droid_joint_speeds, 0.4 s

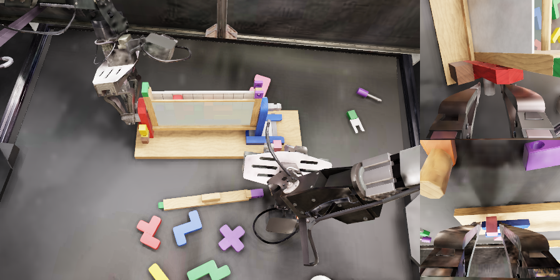R joints 2 17 37 -58 52 -45, 139 -140 31, 66 5 -75, -4 100 3, 25. L joints 44 15 20 -31 69 53, 160 151 78, -51 -20 -84, -86 1 51, 24. Camera -168 -42 699, 42 5 -90, 11 -99 -1

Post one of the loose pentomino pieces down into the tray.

[0.19, -0.21, -0.03, 0.24, 0.24, -0.17, 0.65, 0.11, -0.09, -0.19, 0.08, 0.30, -0.07, 0.65]
